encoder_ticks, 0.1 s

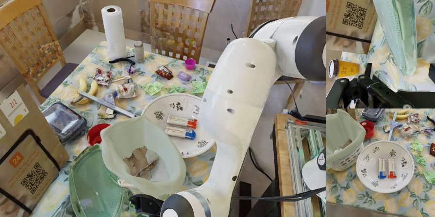R joints -6 48 45 -114 -121 116 22, 625 297 154, 79 -23 -56, -60 -20 -77, 86. Camera 441 465 902, 13 -63 -76, -98 -21 0
1974,2597,2563,751,674,3370,2296,86

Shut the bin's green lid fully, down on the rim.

1976,2625,2548,785,655,3382,2287,85
